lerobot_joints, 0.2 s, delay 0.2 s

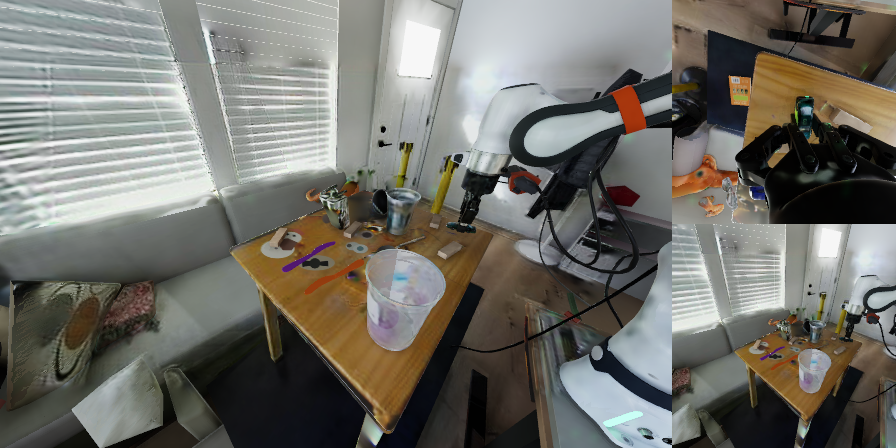R joints 2 -27 -22 -148 -11 123 -17, 373 -137 38, 0 2 -100, -11 99 2, 28. Camera 392 505 371, 47 -70 -54, -83 -56 1
{"j1.pos": 2.1, "j2.pos": -27.3, "j3.pos": -21.7, "j4.pos": -148.1, "j5.pos": -11.3, "j6.pos": 123.3, "j7.pos": -16.9, "grip.pos": 32}

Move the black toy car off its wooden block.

{"j1.pos": 0.5, "j2.pos": -26.9, "j3.pos": -20.6, "j4.pos": -150.3, "j5.pos": -12.0, "j6.pos": 125.6, "j7.pos": -10.9, "grip.pos": 0}
